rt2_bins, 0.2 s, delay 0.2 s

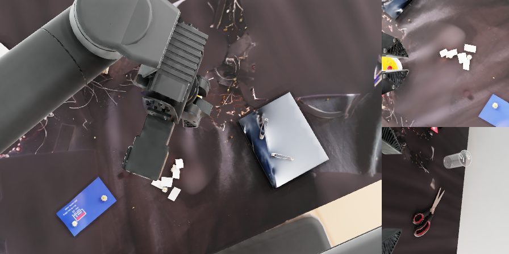R 369 -318 216, 76 25 -59, 30 -95 -2, 108. L 350 10 51, 0 -1 -100, 61 79 -1, 21. Camera 162 52 850, 20 -6 -98, -30 -95 0

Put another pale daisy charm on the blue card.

0 128 128 128 128 128 128 0 112 139 127 129 127 124 204
